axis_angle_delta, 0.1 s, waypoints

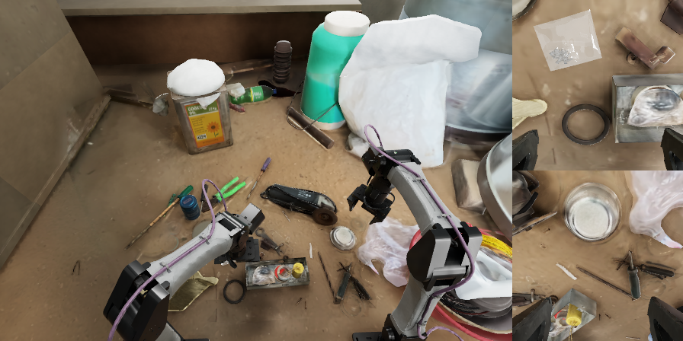R 340 -282 201, -8 8 -99, -71 -70 0, 65. L 243 124 129, 11 0 -99, 3 -100 0, 82. Camera -61 72 916, 64 -2 -77, -3 -100 -1

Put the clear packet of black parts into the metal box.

done
